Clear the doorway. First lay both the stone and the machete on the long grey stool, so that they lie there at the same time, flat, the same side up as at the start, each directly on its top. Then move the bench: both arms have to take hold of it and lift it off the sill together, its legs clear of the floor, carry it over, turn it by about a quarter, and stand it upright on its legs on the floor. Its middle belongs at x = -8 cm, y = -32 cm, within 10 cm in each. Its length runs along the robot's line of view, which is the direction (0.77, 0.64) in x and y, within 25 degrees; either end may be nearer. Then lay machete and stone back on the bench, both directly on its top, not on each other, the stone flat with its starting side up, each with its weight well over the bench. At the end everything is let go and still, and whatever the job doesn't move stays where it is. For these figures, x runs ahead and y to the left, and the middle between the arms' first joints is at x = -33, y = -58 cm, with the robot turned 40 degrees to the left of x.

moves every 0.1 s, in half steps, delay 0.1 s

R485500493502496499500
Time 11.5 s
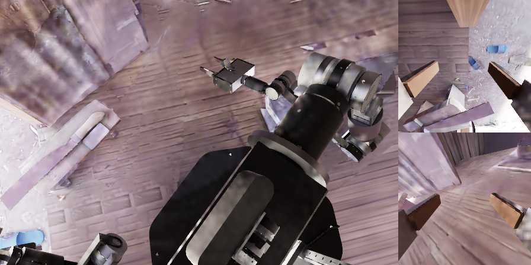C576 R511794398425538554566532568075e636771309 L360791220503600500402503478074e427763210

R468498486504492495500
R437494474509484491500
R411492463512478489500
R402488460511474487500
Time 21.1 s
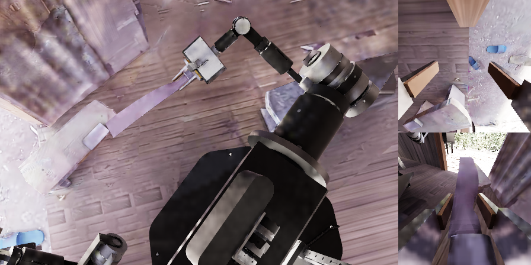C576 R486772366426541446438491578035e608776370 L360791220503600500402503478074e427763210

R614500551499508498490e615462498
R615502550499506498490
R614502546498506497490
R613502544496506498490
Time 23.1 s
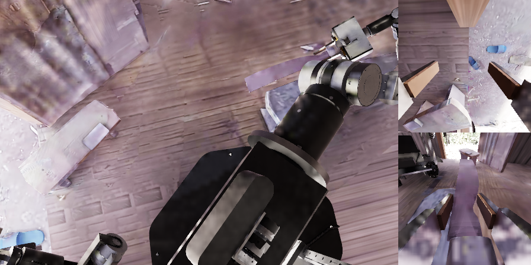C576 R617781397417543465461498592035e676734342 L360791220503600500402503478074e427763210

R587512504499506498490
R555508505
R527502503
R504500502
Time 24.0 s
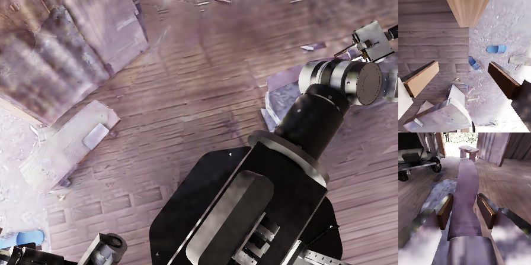C576 R635784397416544468464499593035e678729344 L360791220503600500402503478074e427763210

R529558472497504502490
R526558474
R522554476498502504490
R515548484
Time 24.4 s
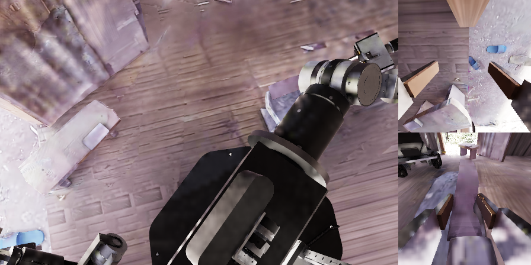C576 R640796392415542469466500594035e677733343 L360791220503600500402503478074e427763210

R509544491
R505538496
R500534500
R498526501
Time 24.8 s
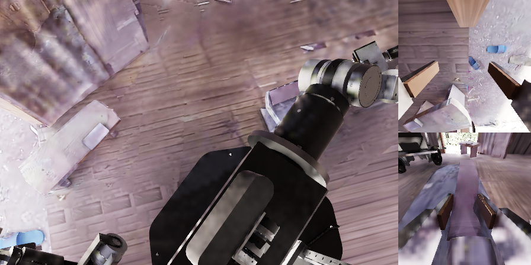C576 R643807389414541469466501594035e674737347 L360791220503600500402503478074e427763210

R498516501
R500508500
hold
hold
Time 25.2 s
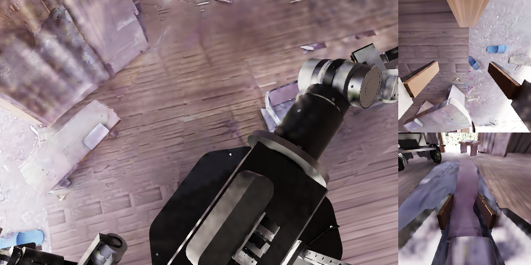C576 R643810389414541469466501594035e672739349 L360791220503600500402503478074e427763210

hold
R498500501
R500504500
R500504500
R500504500
R500506500
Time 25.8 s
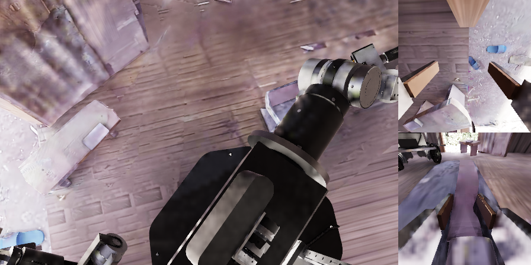C576 R643810389414541469466500594035e672739349 L360791220503600500402503478074e427763210

hold
hold
R500504500
R500506500
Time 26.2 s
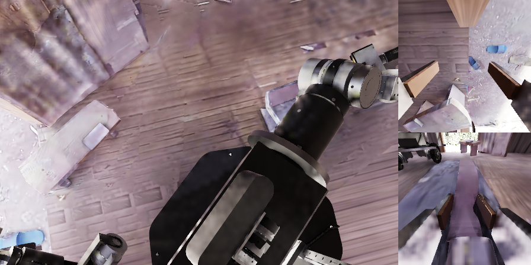C576 R643811389414541469466500594035e672739349 L360791220503600500402503478074e427763210

R500506500
R500506500
R500504500
R500500500
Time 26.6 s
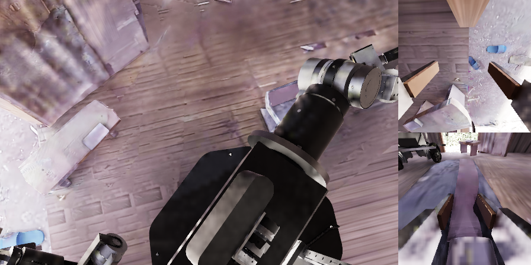C576 R643812389414540469466500594035e671740350 L360791220503600500402503478074e427763210

hold
hold
hold
R500498500500500500518
R500496500500500500518
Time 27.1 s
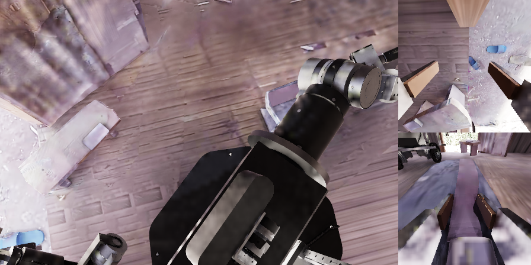C576 R643812389414540469466500594038e672740350 L360791220503600500402503478074e427763210

R500498500500500500511
hold
R500484500
R500470500
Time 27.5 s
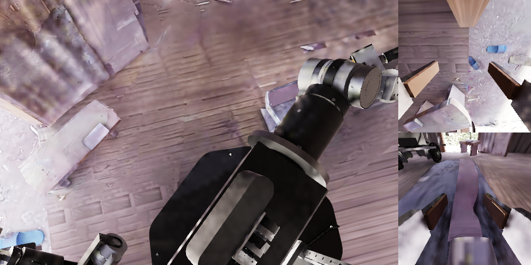C576 R643811389414541469466500594053e672739350 L360791220503600500402503478074e427763210

R494448499
R487428499
R456440500503498493500
R424454504506496488500
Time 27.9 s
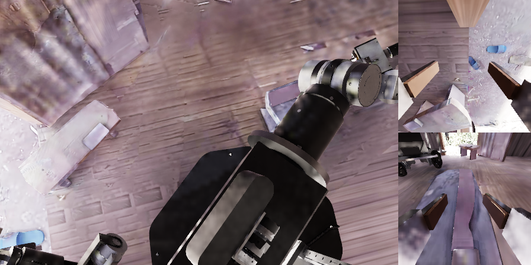C576 R641800390414540469466500594053e675735343 L360791220503600500402503478074e427763210

R402464502508492487500
R388472502509492486500
R385472504511492487500
R385472504508492487500e488520501
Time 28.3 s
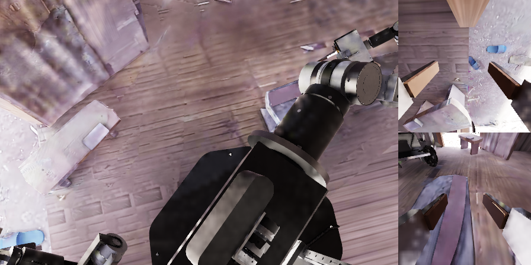C576 R617792391421553468462498592053e677734334 L360791220503600500402503478074e427763210

R382474504508492487500e486522515
R381474507511492487500
R384474503509492486500
R384476500509492486500
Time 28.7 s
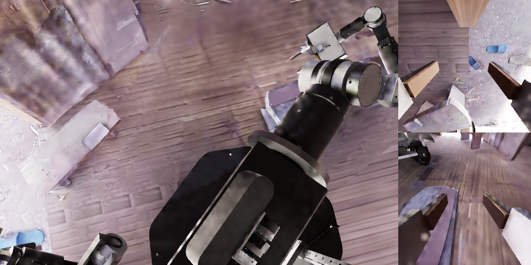C576 R591786393429563468457497590053e674737339 L360791220503600500402503478074e427763210

R385478494509492489500
R386480489509492489500
R388484485509492489500
R387486481510492490500
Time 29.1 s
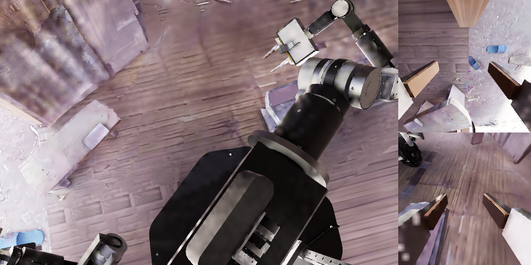C576 R565782391438572469452496588053e669741355 L360791220503600500402503478074e427763210

R386488476510492490500
R388490475510492490500
R388490472510492490500
R388490468511492492500
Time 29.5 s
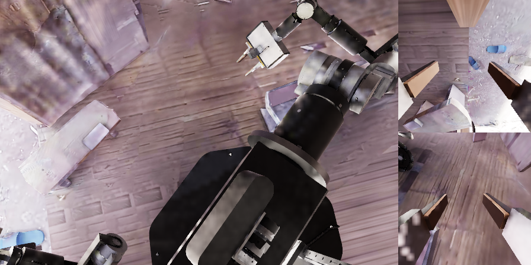C576 R543781386445578471448494585053e659744375 L360791220503600500402503478074e427763210

R387492466511494495500
R386494462510494493500
R385494457510492493506
R384494456509492496506
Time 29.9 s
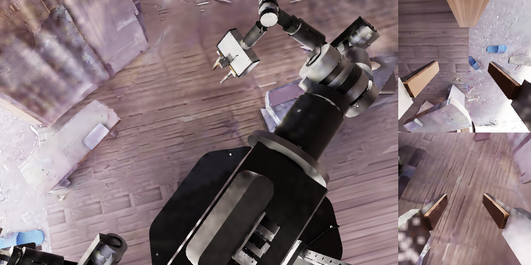C576 R517781377454585475443492581055e624759391 L360791220503600500402503478074e427763210

R386498449508494494500
R389500445508494494500
R389500445509492496500e350508495
R391504441508492494500e359498489
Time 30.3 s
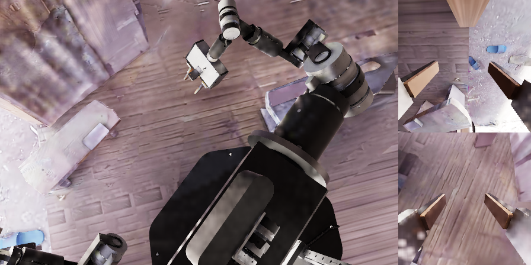C576 R492781367459589479438490578058e588766392 L360791220503600500402503478074e427763210

R392506440508494494506
R393504437508494494506
R394506436508492494500
R394506436508492494500
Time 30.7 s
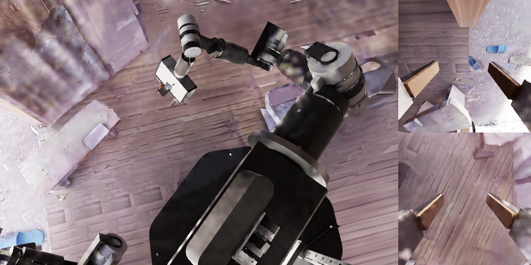C576 R468783354465592484434488574064e558765387 L360791220503600500402503478074e427763210

R395506437508492494500
R394506439508494494500
R395506437508494494506
R394506436508492494506
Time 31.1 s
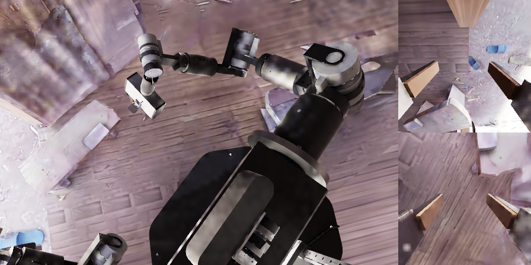C576 R445786341471595488430487570066e534758376 L360791220503600500402503478074e427763210

R395506437509492491500e403454414
R395506437509494491500e408450406
R397506433506494495500
R400506437508492494500
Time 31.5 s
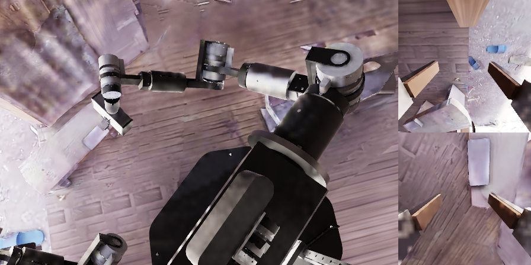C576 R421788328476597493426487566070e513747359 L360791220503600500402503478074e427763210

R427504454506494495505
R455498468503498498505
R479500485e483480466
R496498495e497498482
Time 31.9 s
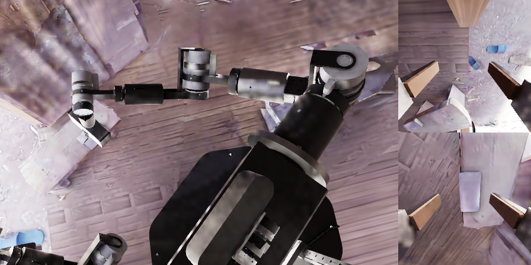C576 R407789320479598497424486563074e501734347 L360791220503600500402503478074e427763210

R499500496
hold
hold
hold
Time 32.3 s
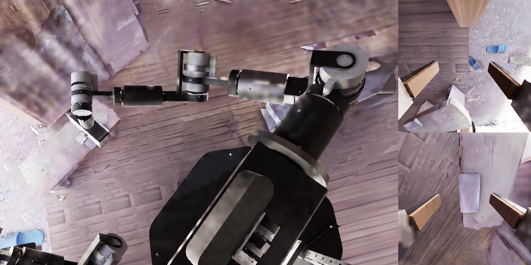C576 R407789319480598497424486563074e501734345 L360791220503600500402503478074e427763210

R498510504
R495522506
R493538510500498500500
R491548514
R494542512
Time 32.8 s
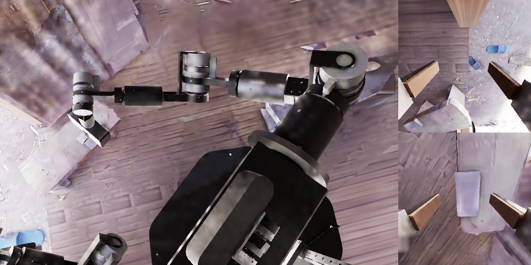C576 R405795321479598496423486563074e501735345 L360791220503600500402503478074e427763210

R495534506
R497530502e500504480
R498524501e502506482
R499518498
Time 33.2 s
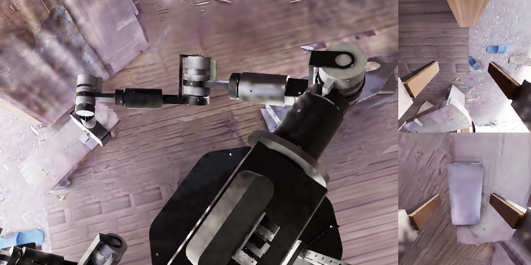C576 R404802323479598497423486563074e502736343 L360791220503600500402503478074e427763210

R500512500
R500506500502498499460
R500502500502498499460
R500500500500500500460
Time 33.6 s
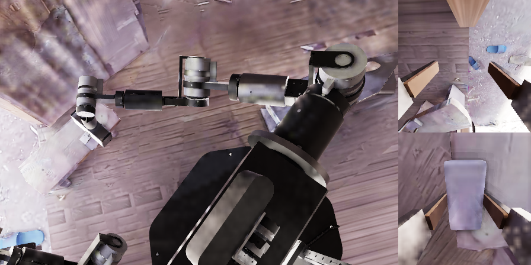C576 R404804323480598497423486562052e502737341 L360791220503600500402503478074e427763210

R500500500500500500460
R500500500500500500460
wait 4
R502486499
R503472498
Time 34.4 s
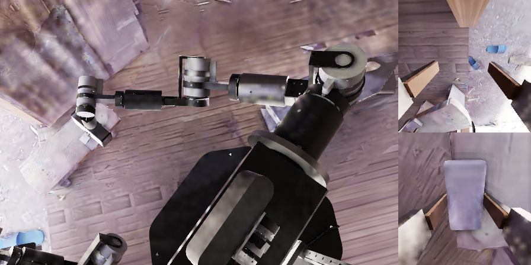C576 R404804323480598497423486562052e502737342 L360791220503600500402503478074e427763210

R510452500
R518436502
R547452520498504501490
R574474538497506502490
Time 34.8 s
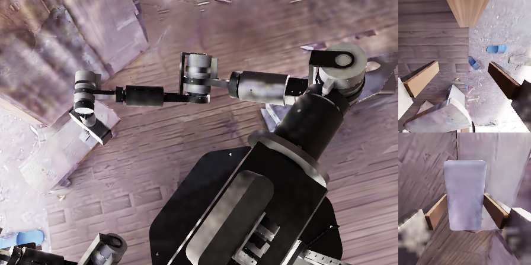C576 R408793323480598497423486562052e504739346 L360791220503600500402503478074e427763210

R594494551496506501490e570580546
R607502559496508501490e580582543
R609504559496508501490
R611506561497508500490
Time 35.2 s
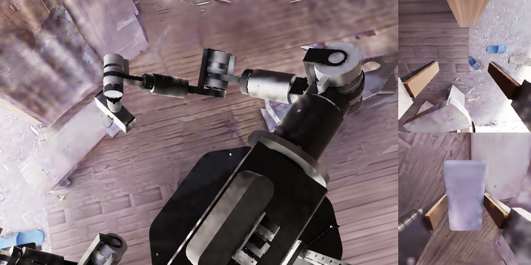C576 R430790334479598495426488567052e519754357 L360791220503600500402503478074e427763210

R609506562497508502490
R609504562497508502490
R611504561497508500490
R611504561497508500490
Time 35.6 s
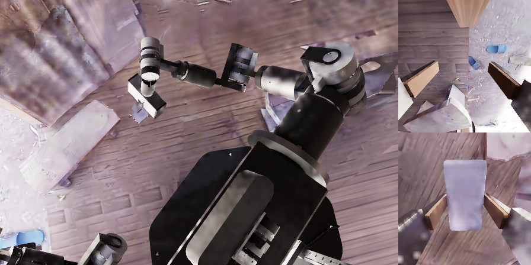C576 R454791348478597494430489571052e538766367 L360791220503600500402503478074e427763210

R611504561496508501490
R611504561496508501490
R612504559497508500490
R611504558498508501490
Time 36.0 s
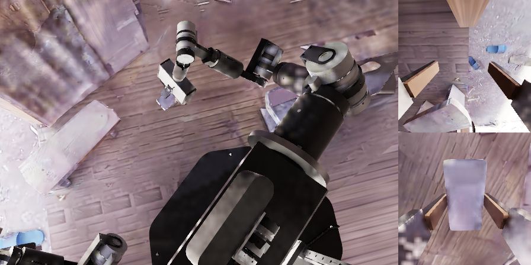C576 R479791361477597492435491575052e560772375 L360791220503600500402503478074e427763210

R611504555498508501490
R615504553497508500490
R615504550497508500490
R614504546497508500490
